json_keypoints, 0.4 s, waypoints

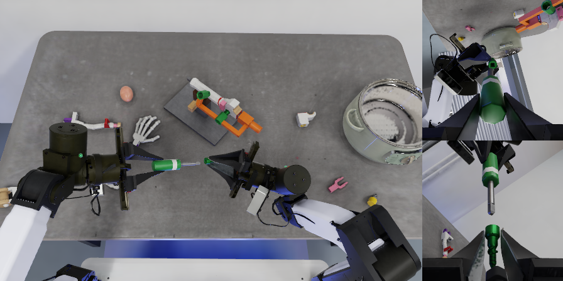R 270 -11 245, 21 96 19, 50 -27 82, 14. L 238 104 298, 23 -88 -42, 96 15 23, 23. Camera -1 4 928, 43 -2 -90, 0 -100 2
{"right": {"points": [244.4, -125.7, 221.6, 261.3, -6.0, 230.5, 278.3, -15.4, 258.7]}, "left": {"points": [209.9, 208.9, 348.9, 258.8, 106.8, 303.4, 217.0, 100.5, 293.4]}}

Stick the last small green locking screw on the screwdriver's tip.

{"right": {"points": [244.4, -125.8, 221.4, 264.8, -8.0, 236.1, 274.7, -13.5, 252.6]}, "left": {"points": [213.5, 203.3, 347.9, 251.5, 101.8, 295.4, 232.2, 96.4, 295.8]}}
